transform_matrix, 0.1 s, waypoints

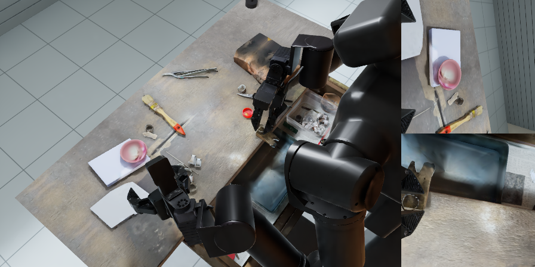R 276 -52 35, -6 24 -97, 98 21 0, 22. L 373 337 145, 78 -22 -58, -26 -96 1, 103. Camera -15 588 1026, 36 -42 -83, -76 -65 0
right matrix: -0.207 0.977 -0.055 0.276 0.947 0.214 0.238 -0.052 0.244 -0.003 -0.970 0.035; gripper: 0.022
left matrix: 0.567 -0.264 0.780 0.373 -0.144 -0.965 -0.221 0.337 0.811 0.013 -0.585 0.145; gripper: 0.103

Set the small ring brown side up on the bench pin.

right matrix: -0.218 0.974 -0.058 0.272 0.945 0.226 0.238 -0.051 0.245 -0.003 -0.969 0.032; gripper: 0.012
